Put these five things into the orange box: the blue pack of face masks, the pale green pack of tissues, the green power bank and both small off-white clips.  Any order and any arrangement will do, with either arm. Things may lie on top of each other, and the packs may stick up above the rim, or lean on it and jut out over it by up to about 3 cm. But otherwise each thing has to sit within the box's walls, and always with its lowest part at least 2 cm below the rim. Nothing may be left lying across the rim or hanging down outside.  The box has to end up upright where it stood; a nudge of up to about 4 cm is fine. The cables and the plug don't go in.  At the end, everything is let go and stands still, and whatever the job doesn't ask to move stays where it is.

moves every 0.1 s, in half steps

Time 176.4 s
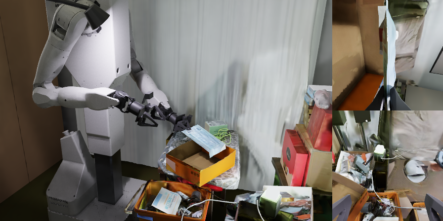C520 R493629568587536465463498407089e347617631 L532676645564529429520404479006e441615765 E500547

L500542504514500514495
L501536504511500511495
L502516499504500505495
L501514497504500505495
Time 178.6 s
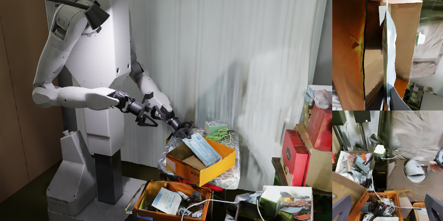C520 R493629568587536465463498407089e347617631 L533690647559547435533412466006e442616762 E500547

L499496498
L499496498
L500496500
L500496500
L500496500
L500496500
L500496500
L500496500
L500496500
L500496500
L500496500
L500496500
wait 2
L500496500500500500515
L500496500500500500515
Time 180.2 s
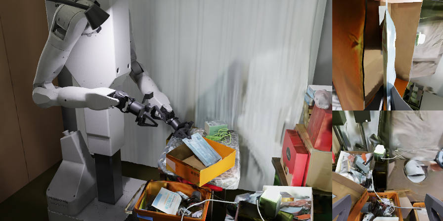C520 R493629568587536465463498407089e347617631 L533690647559547434533412466013e442617761 E500547

L500496500500500500512
hold
hold
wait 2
L488490513
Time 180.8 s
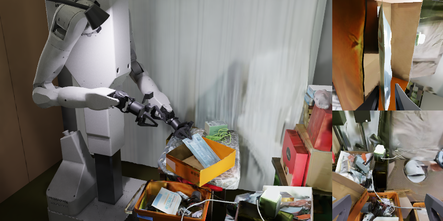C520 R493629568587536465463498407089e347617631 L532689647559547434533412467019e441616762 E500547

L479480525
L470466541
L473462564
L513448568
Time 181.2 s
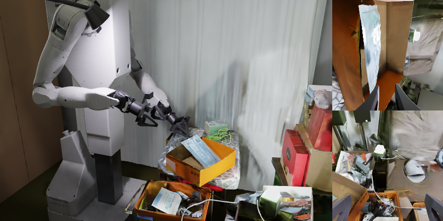C520 R493629568587536465463498407089e347617631 L528682653558546433533411468019e439613770 E500547

L547438562
L569428553e514472533
L575420547e512476527
L538454528
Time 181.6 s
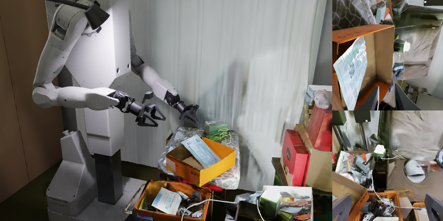C520 R493629568587536465463498407089e347617631 L543668663561545434531411468019e442608776 E500547

L495492508
L485508501
L490506502
L497502503
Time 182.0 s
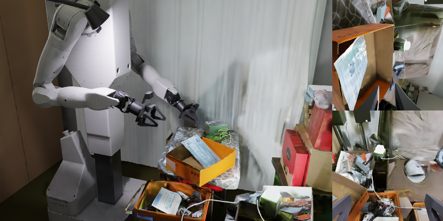C520 R493629568587536465463498407089e347617631 L542668664560546434532411467019e442607778 E500547

L496502501
L496502501
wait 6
L500496500
L500496500
L500496500
L500496500
L500496500
L500496500
L500496500
L500496500
L500496500
L500496500
L500496500
L500496500
L504494499e499498498
L513492500502502495500e500502494
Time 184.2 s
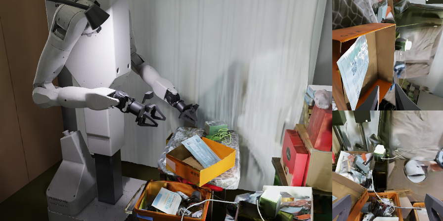C520 R493629568587536465463498407089e347617631 L541668664559546434532411467019e442607778 E500547

L523490500507504491500e499506485
L540486504511504485500e499510479
L552484508513506482500e500514472
L557486511517506483500e500518466
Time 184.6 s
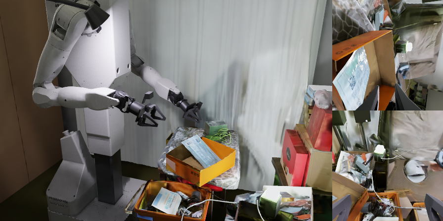C520 R493629568587536465463498407089e347617631 L548667666561546436522412457019e441610774 E500547

L566486518523506481500e500520460
L573486524525506480500e500522455
L575492534529504481500e501524451
L575500547534500483500e500524449
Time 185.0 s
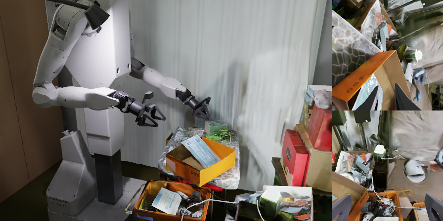C520 R493629568587536465463498407089e347617631 L563666673565550443507421439019e441615766 E500547

L573506558537498486500e499522447
L568510568539496490500e501522444
L564516581542494493500e500522442
L556520588542492497500e500520442
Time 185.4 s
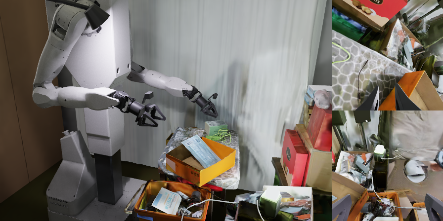C520 R493629568587536465463498407089e347617631 L577669690570560462504443418019e441619756 E500547

L544526595541490502500e500518442
L533528599542490504500e499516445
L522530599541488506500e499512447
L512530596538488509500e498510449
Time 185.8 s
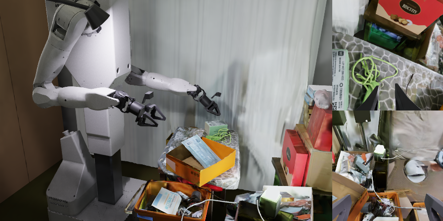C520 R493629568587536465463498407089e347617631 L583676712570570489512472405019e440622746 E500547

L505526588533488509500e500508453
L498522580529488510500e499506458
L491520567525490510500e499504464
L490516553519492510500e501502470
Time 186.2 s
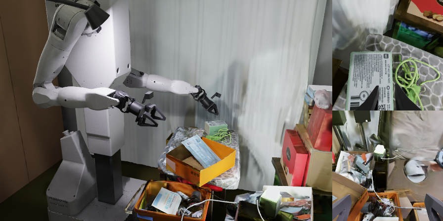C520 R493629568587536465463498407089e347617631 L582681729565575509521494402019e440624739 E500547

L492512537514494508500e502500478
L499504520508496504500e503498486
L502496506e504498492
L504494500
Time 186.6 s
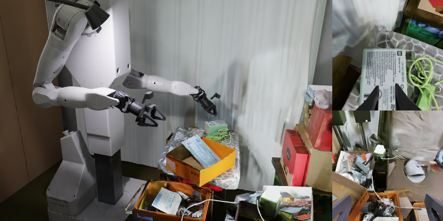C520 R493629568587536465463498407089e347617631 L581683733563576514523499403019e440625736 E500547

L504492500
L504492500
L504492500
L504492500
L504492500
L504494499
L502496499
L500496500
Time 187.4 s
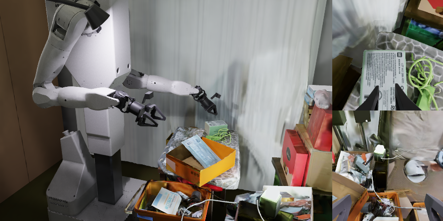C520 R493629568587536465463498407089e347617631 L581682733563576515523499403019e440625736 E500547

hold
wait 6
L505508507500502500540
L509516512500502500540
L507512512501502502540
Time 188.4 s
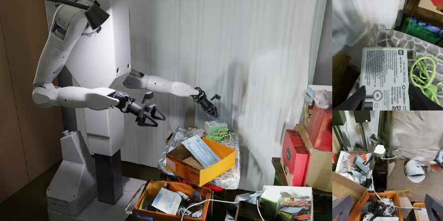C520 R493629568587536465463498407089e347617631 L581686734562577514523499403058e441625736 E500547

L506508511502500499538
L508508504502502499526
L506512500500502500511e509492514
L503512503
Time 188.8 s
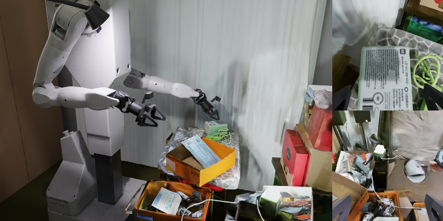C520 R493629568587536465463498407089e347617631 L582688734562577514522500403089e442624737 E500547

L506508511
L505508509
L506508504
L506502504
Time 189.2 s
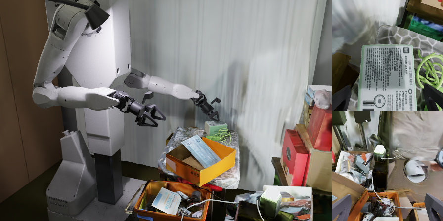C520 R493629568587536465463498407089e347617631 L582691735562577514523499403089e443624738 E500547

L505498502
L505494502
L505494502
L503494503
L503494503
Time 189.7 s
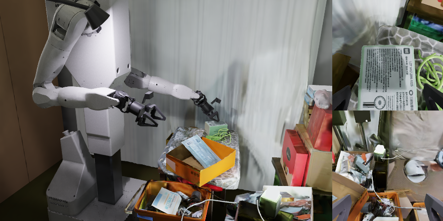C520 R493629568587536465463498407089e347617631 L582692735562577514523500403089e443624738 E500547

L501496502
L500496500
L502496499
L500496500
L500496500
L500496500
L500496500
L500496500
L500496500
L500496500
L500496500
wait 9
L502502499
L506508498
L506510500
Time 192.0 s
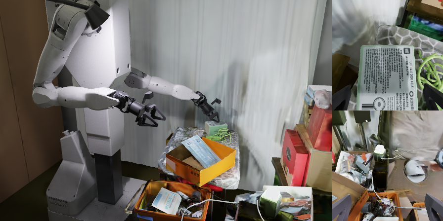C520 R493629568587536465463498407089e347617631 L582693735562577514522500403089e444624738 E500547

L504510500
L503508501
L501512502
L502512499
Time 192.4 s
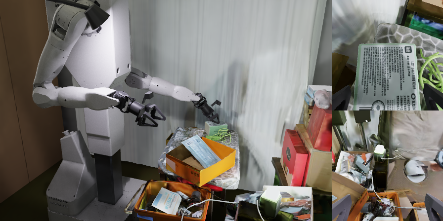C520 R493629568587536465463498407089e347617631 L583696735562577514522500403089e445624737 E500547

L502512499
L502510499
L502510499
L503512501
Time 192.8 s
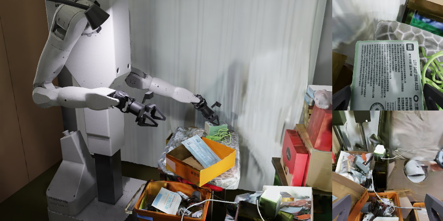C520 R493629568587536465463498407089e347617631 L583699735562577514522500403089e446624737 E500547

L502512499
L502510499
L502510499
L502512499
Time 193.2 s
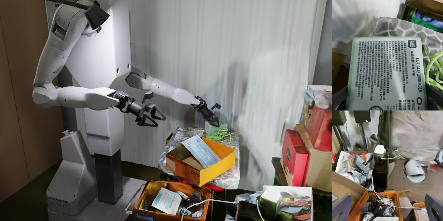C520 R493629568587536465463498407089e347617631 L583702735562577514522500403089e447624736 E500547

L502512499500502500500
L502506499
hold
L503496501
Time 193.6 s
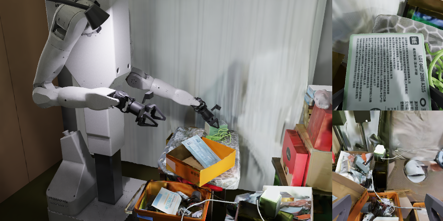C520 R493629568587536465463498407089e347617631 L583703735562577513521500402089e447624737 E500547

L502496499
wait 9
L500498500500500500483
L500496500500500500483
L500496500500500500489
